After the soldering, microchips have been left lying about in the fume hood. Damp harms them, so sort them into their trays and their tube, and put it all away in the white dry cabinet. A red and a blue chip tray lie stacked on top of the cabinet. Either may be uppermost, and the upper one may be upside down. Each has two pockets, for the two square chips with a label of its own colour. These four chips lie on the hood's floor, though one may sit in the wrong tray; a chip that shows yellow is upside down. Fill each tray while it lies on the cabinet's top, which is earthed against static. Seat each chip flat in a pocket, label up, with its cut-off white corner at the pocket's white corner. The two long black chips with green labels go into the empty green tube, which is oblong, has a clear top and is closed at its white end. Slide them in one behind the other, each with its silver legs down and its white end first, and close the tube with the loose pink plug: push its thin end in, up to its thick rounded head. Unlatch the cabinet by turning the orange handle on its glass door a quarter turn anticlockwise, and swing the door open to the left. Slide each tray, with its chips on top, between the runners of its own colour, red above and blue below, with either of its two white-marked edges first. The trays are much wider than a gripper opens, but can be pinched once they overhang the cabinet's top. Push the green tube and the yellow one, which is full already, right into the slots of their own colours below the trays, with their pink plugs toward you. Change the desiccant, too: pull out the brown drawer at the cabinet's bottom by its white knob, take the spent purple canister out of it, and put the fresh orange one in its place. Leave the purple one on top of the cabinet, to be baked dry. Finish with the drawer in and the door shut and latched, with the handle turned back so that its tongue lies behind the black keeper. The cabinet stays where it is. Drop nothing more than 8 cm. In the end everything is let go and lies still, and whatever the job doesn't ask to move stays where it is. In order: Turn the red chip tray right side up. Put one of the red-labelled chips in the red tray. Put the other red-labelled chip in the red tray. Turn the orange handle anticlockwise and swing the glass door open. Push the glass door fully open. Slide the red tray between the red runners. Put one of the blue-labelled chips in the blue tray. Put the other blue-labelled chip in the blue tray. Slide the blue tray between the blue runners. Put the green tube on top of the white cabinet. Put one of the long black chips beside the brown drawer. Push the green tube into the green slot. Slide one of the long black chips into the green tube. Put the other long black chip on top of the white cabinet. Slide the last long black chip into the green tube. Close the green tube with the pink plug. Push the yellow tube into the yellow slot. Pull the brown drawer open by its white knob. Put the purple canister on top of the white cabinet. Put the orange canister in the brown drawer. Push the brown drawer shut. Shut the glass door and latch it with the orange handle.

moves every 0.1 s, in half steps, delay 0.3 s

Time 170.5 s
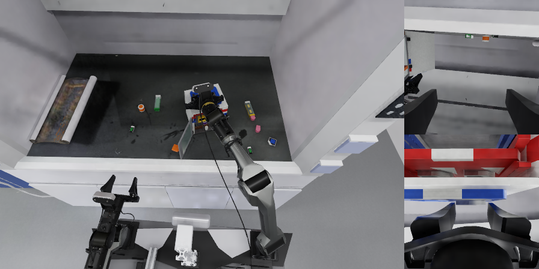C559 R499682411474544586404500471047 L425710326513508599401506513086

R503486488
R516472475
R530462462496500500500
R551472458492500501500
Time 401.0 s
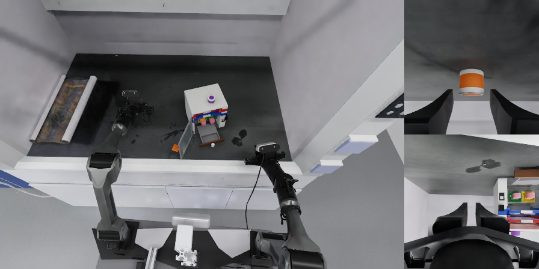C559 R561705358483547587402500480011 L423725429500565576400500501046

hold
hold
hold
hold
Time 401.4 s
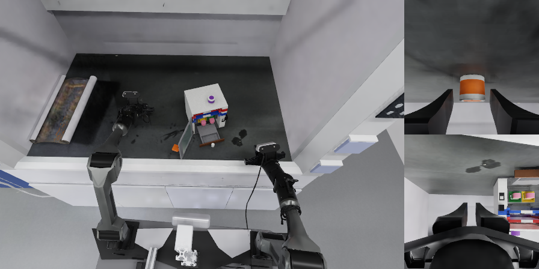C559 R561705358483547587402500480011 L423727429501565576400500501046

L500498500500500500460
L500498500500500500460
L500498500500500500469
L500500500500500500472
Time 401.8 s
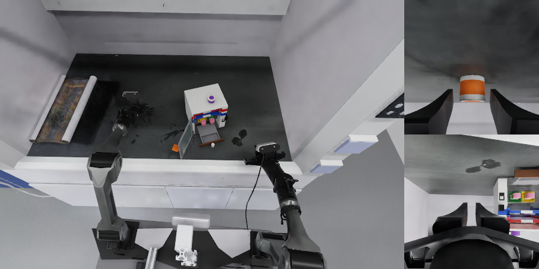C559 R561705358483547587402500480011 L423727429501565576400500501031

L500500500500500500472
L500500500500500500472
hold
hold
